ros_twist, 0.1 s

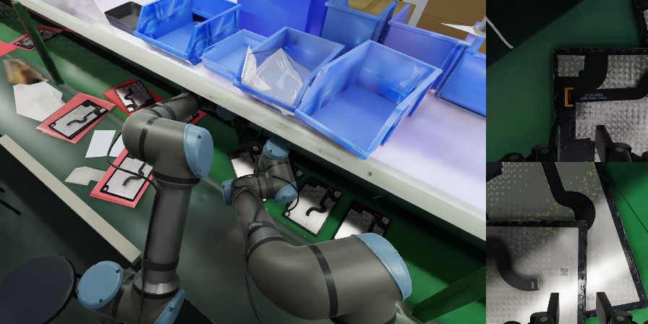R 607 204 34, 14 20 -97, -55 -80 -24, 37. L 727 386 32, -10 -15 -98, -56 -81 18, 36. Camera 51 -115 975, 50 37 -78, 59 -80 0

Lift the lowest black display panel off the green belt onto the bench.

right_twist: {linear: {x: -0.001, y: -0.001, z: -0.009}, angular: {x: 0.00, y: 0.00, z: 0.00}}
right_gripper: {position: 0.036}
left_twist: {linear: {x: 0.001, y: -0.001, z: -0.015}, angular: {x: 0.00, y: 0.00, z: 0.00}}
left_gripper: {position: 0.036}
